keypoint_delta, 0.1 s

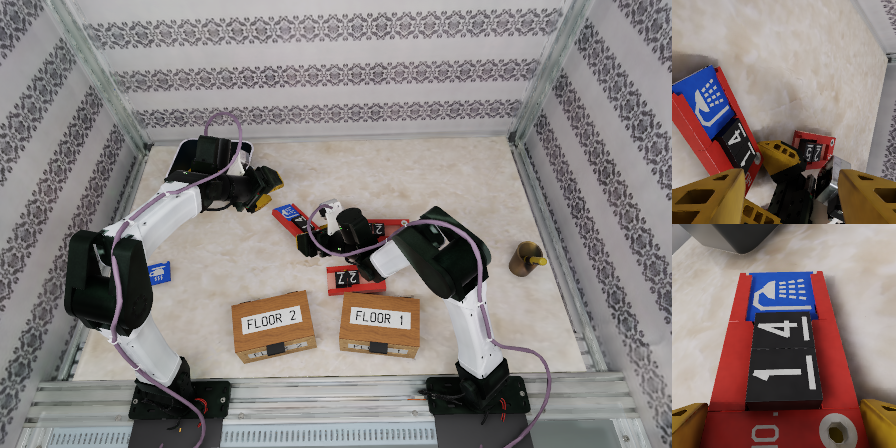R -86 860 550, -72 43 55, 70 40 59, 70. L -169 734 589, 60 66 45, 65 -73 22, 44. Camera 893, -2 83 56, 100 3 0

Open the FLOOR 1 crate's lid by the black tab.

R500476500510474531494479507
